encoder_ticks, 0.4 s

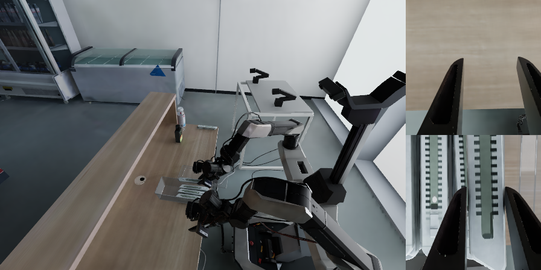R joints 39 156 -116 12 -34 28, 500 -38 95, 64 -10 -76, -5 -99 10, 23. L joints -18 133 -64 -31 12 -9, 500 204 136, 71 -4 -70, -6 -100 0, 33. Camera 422 538 864, 8 -78 -62, -99 -11 0
2490,3825,725,2188,1666,2364,23,1840,3560,1318,1698,2183,1946,33

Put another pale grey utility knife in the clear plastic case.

2497,3837,703,2198,1661,2368,0,1840,3560,1318,1698,2183,1946,34
